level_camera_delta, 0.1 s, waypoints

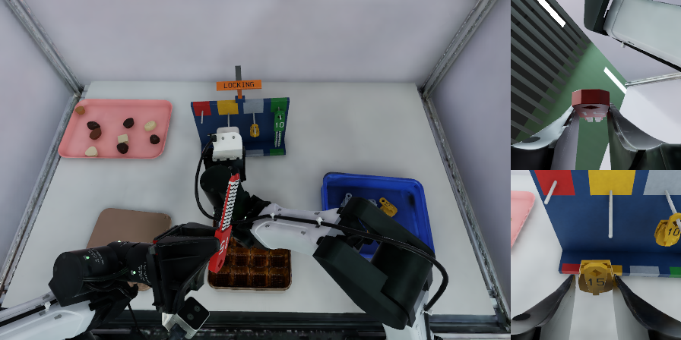R -75 599 389, -12 13 98, 99 3 11, 31. L -49 381 105, 92 -35 -16, 37 69 62, 26. Camera 737, 0 87 49, 100 0 0

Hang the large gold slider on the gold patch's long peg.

R511501518501504498489 L500499500500500500474
